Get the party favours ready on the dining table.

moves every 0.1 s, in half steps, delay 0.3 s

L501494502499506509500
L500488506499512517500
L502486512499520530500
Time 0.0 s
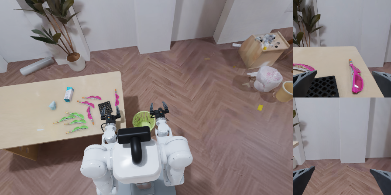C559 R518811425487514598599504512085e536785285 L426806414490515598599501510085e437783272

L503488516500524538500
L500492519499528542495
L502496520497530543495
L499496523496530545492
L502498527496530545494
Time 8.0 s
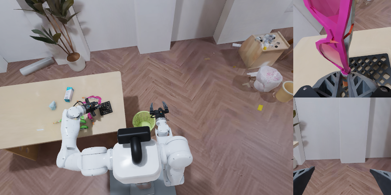C559 R518811425487514598599504512085e536785285 L403809422555557562550537422009e385763306

L503506503497492490491
hold
hold
hold
hold
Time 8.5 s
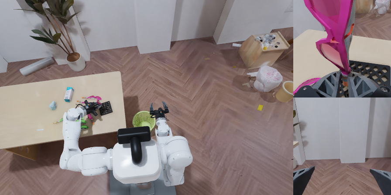C559 R518811425487514598599504512085e536785285 L403811422555553564563524426009e387766305

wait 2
L519502500
L538506500
L552512498
L556518497
L553522496
L547524496
L532524496
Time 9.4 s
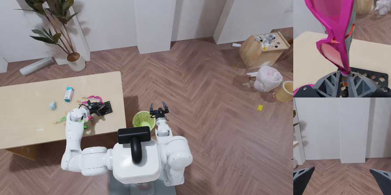C559 R518811425487514598599504512085e536785285 L412813423555553565564525427009e390768303

L524522497
L512518498
L505516496
L503512495
L503512495
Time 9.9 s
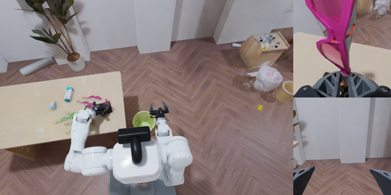C559 R518811425487514598599504512085e536785285 L419817422555552565563524427009e392771303

L504510492
L505510488
L506512486495500497491
L504512486491500497491
L501508496484502495491
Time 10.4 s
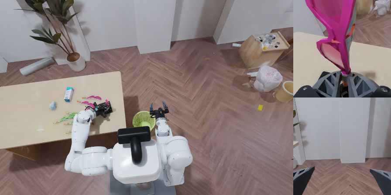C559 R518811425487514598599504512085e536785285 L419818422555552566563525427009e392771303

L498504507479502492491
L495506512477500493491
L499504515477500493491
L502500512486502496491
L499500511493502498491
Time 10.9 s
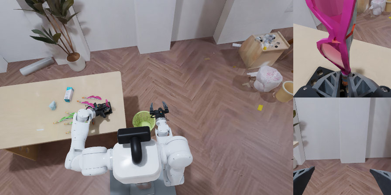C559 R518811425487514598599504512085e536785285 L418821421558558557565509424009e392770307

L500504506491500497491
L500502506493500498491
hold
hold
hold
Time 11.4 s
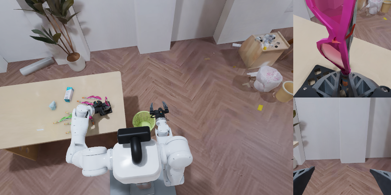C559 R518811425487514598599504512085e536785285 L418822423560561551565500424009e393768313

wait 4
L502502499500500500514
L502502499500500500513
L500500500500500500510
hold
hold
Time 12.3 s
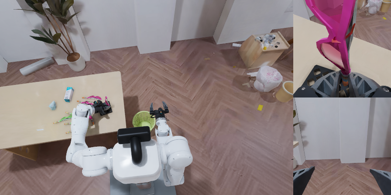C559 R518811425487514598599504512085e536785285 L419822423560562550564500423020e393768314

hold
hold
L479492492500502506500
L459484484500504513500
L436482489499510530500
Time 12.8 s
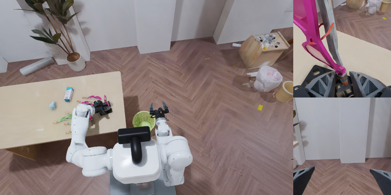C559 R518811425487514598599504512085e536785285 L419822423560562550564500423021e392767314

L423486495499514542500
L411482510501518548500
L404486516499520551500
L395488525498520553500
L392490530497520551500
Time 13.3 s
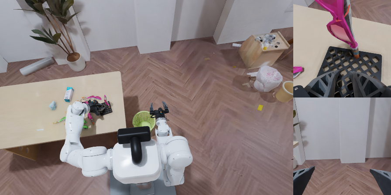C559 R518811425487514598599504512085e536785285 L401819421545578544554516417021e386761316

L393490534497520551500
L394492536497520551500
L411492537497522549500
L421490534494522548500
L438490530494522548505
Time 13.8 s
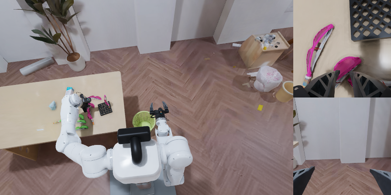C559 R518811425487514598599504512085e536785285 L370818428506593536520534408021e384750328

L448490527494522548505
L465494522492526549500
L474494519491526549500
L488500516489526544500
L496502514489524539500
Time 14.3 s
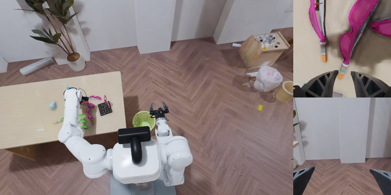C559 R518811425487514598599504512085e536785285 L355817433474591532489530405026e388746336

L499508509493518530500
L503512510496512520500
L504508505497506511500
L503504501
hold
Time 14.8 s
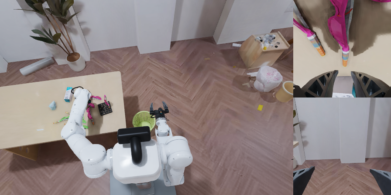C559 R518811425487514598599504512085e536785285 L353818436452582532464515408026e390746339

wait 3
L503512501
L503522503500502500500
L501532504
L498536501
L498532501
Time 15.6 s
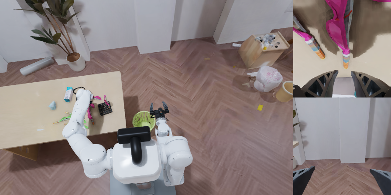C559 R518811425487514598599504512085e536785285 L353820437451581532463514408026e392747340

L498526501
L498518501
L499510503
L499504503500502500490
L501502502500502500490
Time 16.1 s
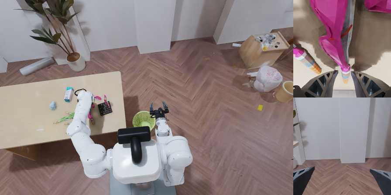C559 R518811425487514598599504512085e536785285 L353828437451581532463513408026e396749343

L499500503502500499478
L499500503502500499482
L504486499500498494491
L509470495503496489491
L518462492507492475491
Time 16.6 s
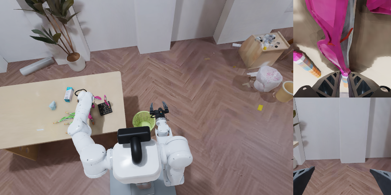C559 R518811425487514598599504512085e536785285 L353828438451581533462514409010e396749342

L531466484509488462491
L545466475511486455491
L555468468512484452491
L566474462511484450491
L572478456511484450491
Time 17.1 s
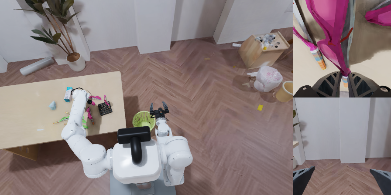C559 R518811425487514598599504512085e536785285 L360821434471590533476527407010e388748335

L578482450511484450491
L582484447511484450491
L582484447511484450491
L584486446509482451491
L579488445509482451491
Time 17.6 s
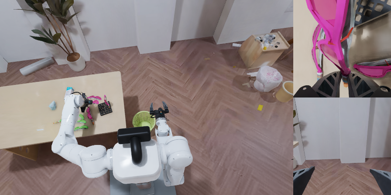C559 R518811425487514598599504512085e536785285 L380815423509591541508541409010e379750317

L578488448509484451491
L566492451509482451491
L564496457509482451491
L552502465509482455491
L546504475507484458491
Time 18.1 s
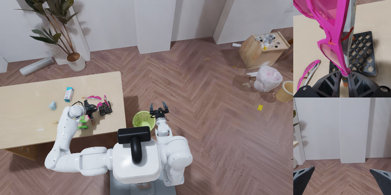C559 R518811425487514598599504512085e536785285 L402810410543571556545537418010e376753297

L534508487504488467491
L526510496503490478491
L511506501503494489491
hold
hold
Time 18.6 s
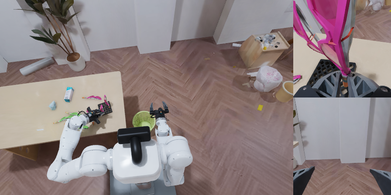C559 R518811425487514598599504512085e536785285 L412811406555554564562526426010e379758287

hold
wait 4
L511502509
L523504518
L531506526
L532510528499498498491
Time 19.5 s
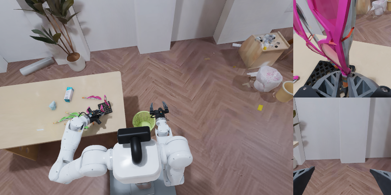C559 R518811425487514598599504512085e536785285 L414811407555552565563525426010e381760288

L529514526
L526516523
L518516517
L512518511
L504514507
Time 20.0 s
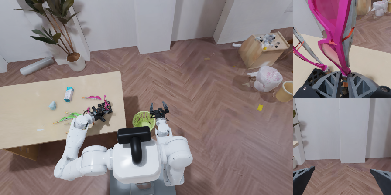C559 R518811425487514598599504512085e536785285 L420814412555552565564524427010e384764292

L503510503
L500508500
L501510497
L502510493
L503508491
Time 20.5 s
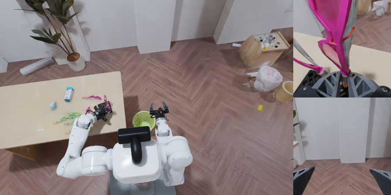C559 R518811425487514598599504512085e536785285 L422817413555552565564524427010e386766294

L503506491497500499491
L502504493495500497491
L498504501486500496491
L496504508479500492491
L497500516479500492491
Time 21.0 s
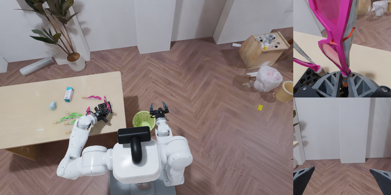C559 R518811425487514598599504512085e536785285 L422819411556553563564520426010e386766295

L497502518479500492491
L498500513486500496491
L497500511491500499491
L499504509491500497491
L499502509495500497491
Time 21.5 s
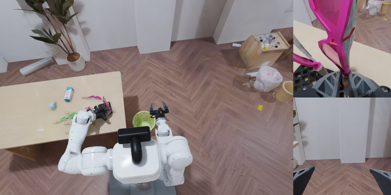C559 R518811425487514598599504512085e536785285 L421820414560560554565503424010e386766301

L499500504
hold
hold
hold
L503500501500500500514
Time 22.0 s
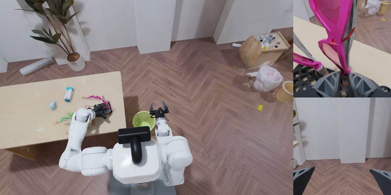C559 R518811425487514598599504512085e536785285 L421821415560561552565500424010e387766304

L503500501500500500513
L500500500500500500509
hold
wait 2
L484492490500502506500
L467484481500504513500
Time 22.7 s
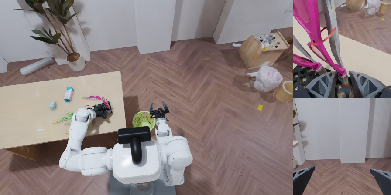C559 R518811425487514598599504512085e536785285 L421821415561561552565499424021e386765304

L451484484499508530500
L446486490499512544500
L445484505501516548500
L442488514499516551500
L433490528499514551500
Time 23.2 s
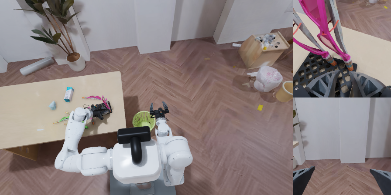C559 R518811425487514598599504512085e536785285 L410818412547574547558514420021e381759305

L432490536501516550500
L422494546499514551500
L420494553499514551500
L421494563501512550506
L421496567502512552506
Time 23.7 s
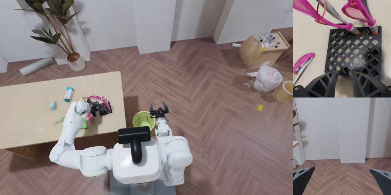C559 R518811425487514598599504512085e536785285 L393817419517589543537535414021e379753313

L423498567499512551500
L425500566499510551500
L437502560501508548500
L453506549499508544500
L467510536500506534500
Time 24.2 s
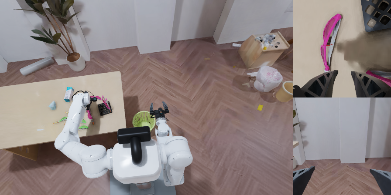C559 R518811425487514598599504512085e536785285 L372817435478587543507546411026e384750328

L479514526501504523500
L487510512499502511500
L497504503
hold
hold
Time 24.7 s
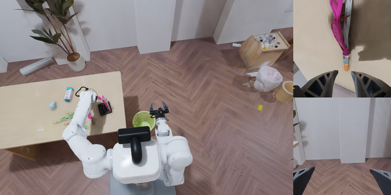C559 R518811425487514598599504512085e536785285 L364819444458579545490545411026e391750337

hold
L501506502
L501510502
L501522508
L498532513500502500500
L497530511
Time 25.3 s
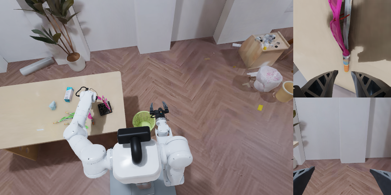C559 R518811425487514598599504512085e536785285 L364820444458579545490545411026e393750339

L495522510
L496514508
L497510505
L495508504501500502489
L497508505500500500489
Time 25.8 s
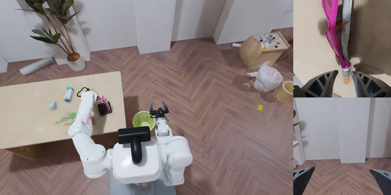C559 R518811425487514598599504512085e536785285 L364826447459579546489545412026e398751342

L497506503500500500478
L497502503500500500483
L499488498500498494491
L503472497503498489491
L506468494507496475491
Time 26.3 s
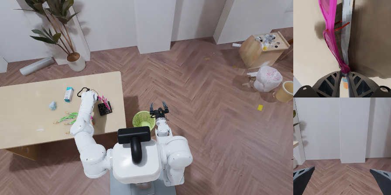C559 R518811425487514598599504512085e536785285 L363828448458579546489546412009e399750343

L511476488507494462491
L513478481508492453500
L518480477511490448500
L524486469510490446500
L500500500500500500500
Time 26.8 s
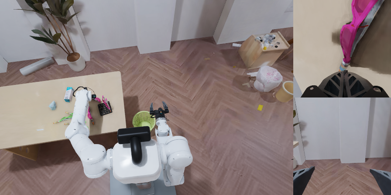C559 R518811425487514598599504512085e536785285 L366821446479585548506551414000e393750339

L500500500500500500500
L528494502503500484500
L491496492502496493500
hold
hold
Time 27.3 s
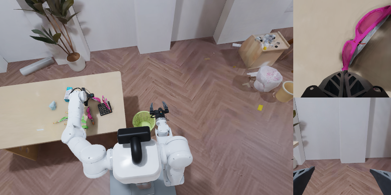C559 R518811425487514598599504512085e536785285 L369819444494586552519552417000e389750335

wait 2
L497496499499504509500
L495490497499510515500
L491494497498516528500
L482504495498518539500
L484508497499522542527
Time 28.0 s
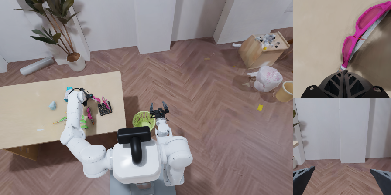C559 R518811425487514598599504512085e536785285 L369818444492585552514552416000e388750333

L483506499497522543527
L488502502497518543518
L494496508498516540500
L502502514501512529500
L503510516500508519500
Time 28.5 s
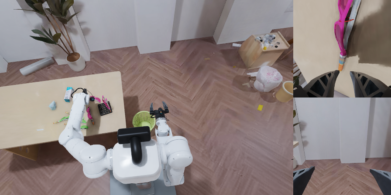C559 R518811425487514598599504512085e536785285 L364819443469579553480549415025e387750332

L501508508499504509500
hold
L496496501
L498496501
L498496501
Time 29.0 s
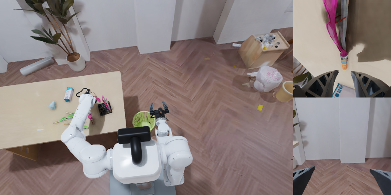C559 R518811425487514598599504512085e536785285 L364820446461574555467545417025e389751333

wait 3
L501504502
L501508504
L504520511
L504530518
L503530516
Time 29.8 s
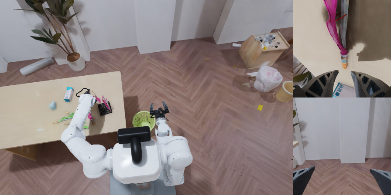C559 R518811425487514598599504512085e536785285 L364821446461573556467545417025e391751335

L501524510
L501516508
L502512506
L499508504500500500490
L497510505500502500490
